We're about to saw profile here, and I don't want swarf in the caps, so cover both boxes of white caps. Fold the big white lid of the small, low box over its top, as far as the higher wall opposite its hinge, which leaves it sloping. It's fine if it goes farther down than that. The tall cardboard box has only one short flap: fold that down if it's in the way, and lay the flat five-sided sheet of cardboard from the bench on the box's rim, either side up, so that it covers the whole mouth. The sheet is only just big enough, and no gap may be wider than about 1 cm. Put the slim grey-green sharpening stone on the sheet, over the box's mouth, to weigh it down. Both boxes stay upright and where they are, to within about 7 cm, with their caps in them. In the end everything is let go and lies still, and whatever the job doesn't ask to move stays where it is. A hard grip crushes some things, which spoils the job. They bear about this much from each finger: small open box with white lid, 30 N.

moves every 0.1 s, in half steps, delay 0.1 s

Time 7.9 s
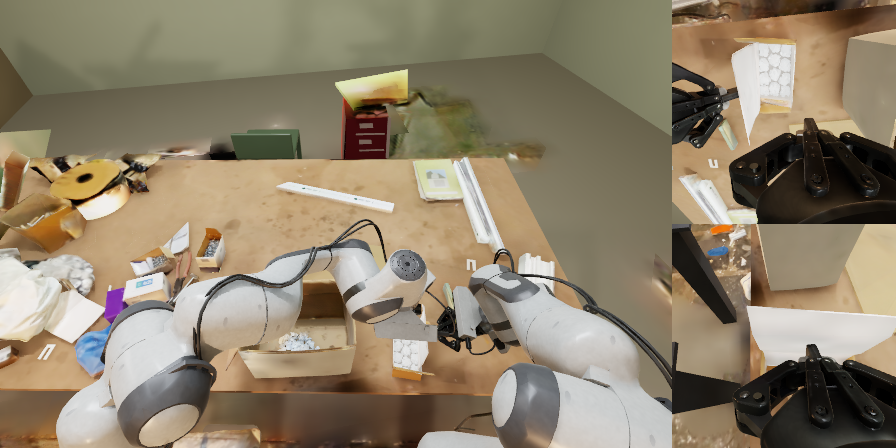C546 R564738367434575509511498599001e573610277 L538712371505597522401503511000e434619299

R429550512 L361390550491540509500
R435560512 L339432566491548509500
R445568511 L326472575491554511500
R453572512 L323498574491558511500
R467568511 L323510570489558509500
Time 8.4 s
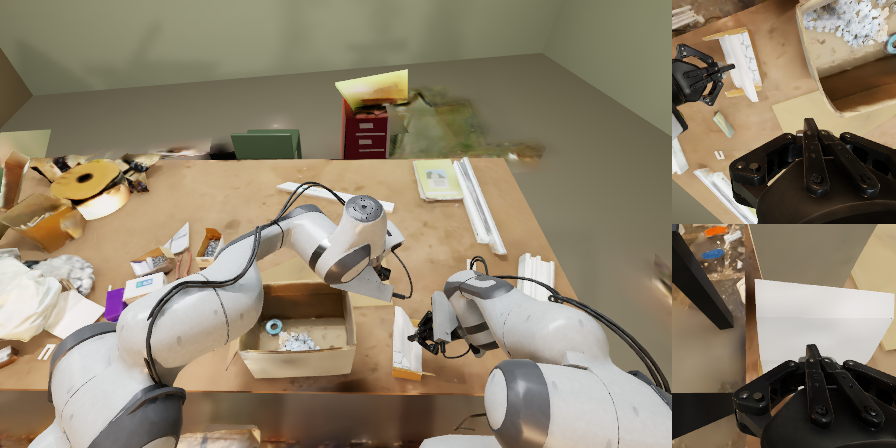C546 R552745368434575510514499599001e573610282 L515692386506598520406499534000e428614288

R475562512 L327512565489560509500
R483550512 L331510565489560507500
R484542517 L334508563489560507500
R486534519 L340506564489560507500
R488530519 L345502566488560505500
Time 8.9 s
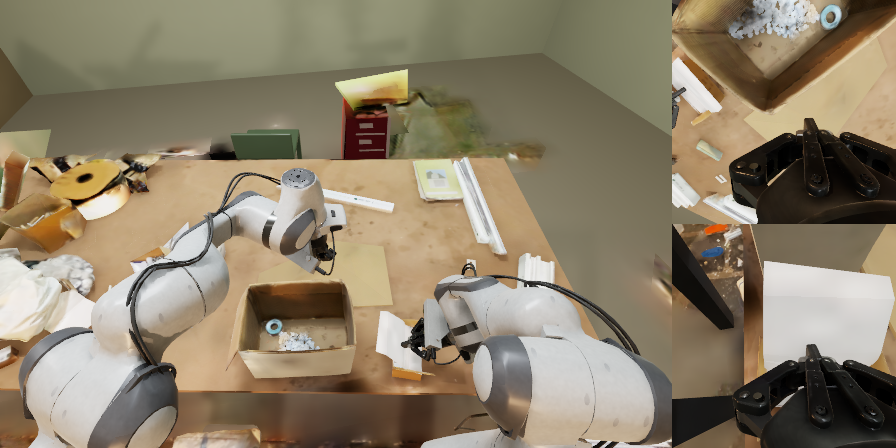C546 R548754367434575509514500599001e572611291 L482694405506599516423495563000e423614290

R488526519 L353502571488560503500
R488524517 L356504577486562501500
R488520517 L358506581486562501500
R489520515 L358506585486562501500
R501500514 L355506589486562501500
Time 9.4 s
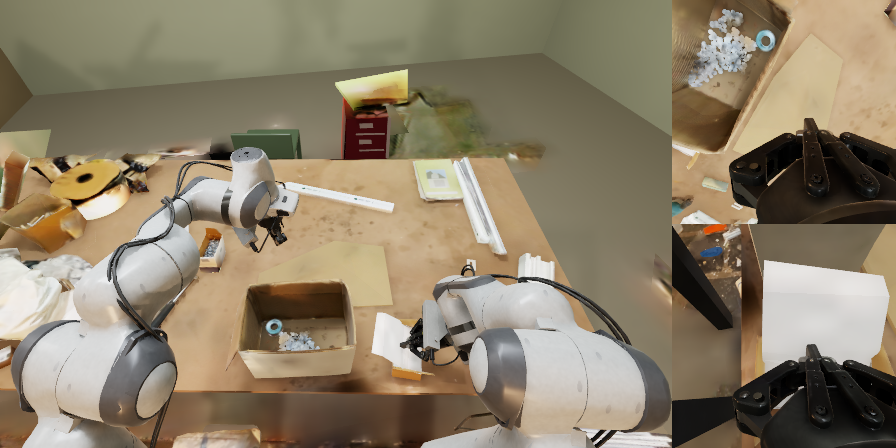C546 R548755368434575510514500599000e572611293 L452693421505599511448493585000e417616298

R515480511 L355506593486562503500
R543440510 L355504595486562503500
R570402508 L359504596488562501500
R585370520 L382504584488554499500
R590354530499502506500 L401502569488546499500
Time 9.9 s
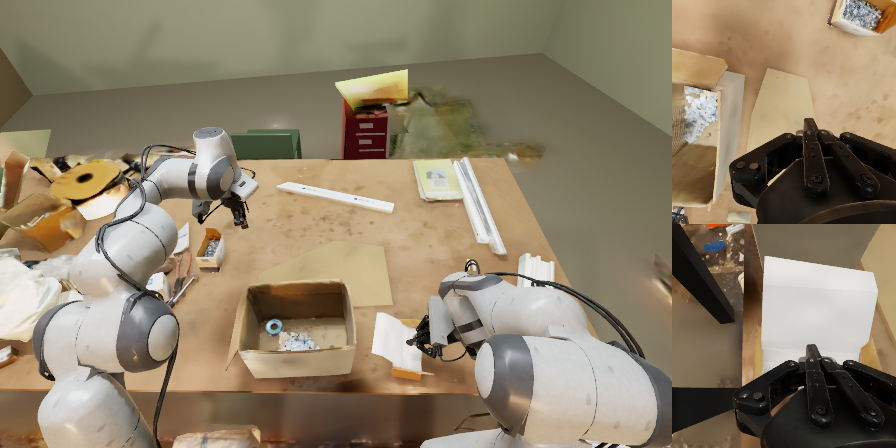C546 R554750369436576508512499599000e573611289 L423694438503600505479496598000e409625315

R573374535497502506500 L442502543490532497500
R555402533495500506500 L474498522492522495500
R530444521494500503500 L496496504494516495500
R513476509492498503500 L503494492494512497500
R504492500490498503500 L505492488494512497500
